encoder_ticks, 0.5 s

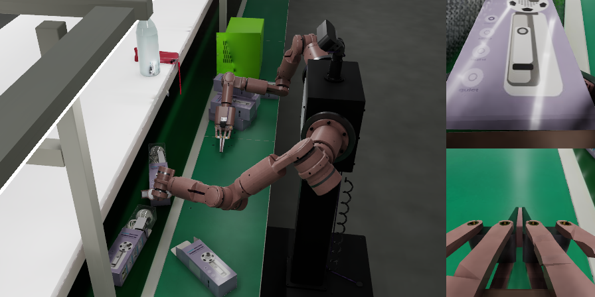R joints -86 64 103 -92 78 94 -79, 367 -246 46, 1 70 -71, 100 -1 0, 0. L joints -135 -91 129 -37 -85 38 69, 574 51 19, 23 -75 -61, -96 -29 0, 79. Camera 114 1551 1291, 11 -82 -56, -99 -14 0
1074,2781,3219,1006,2940,3120,1144,0,508,1010,3519,1622,1085,2480,2828,79

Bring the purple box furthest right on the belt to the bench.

1074,2781,3219,1006,2940,3120,1144,0,508,1010,3519,1619,1087,2480,2826,73
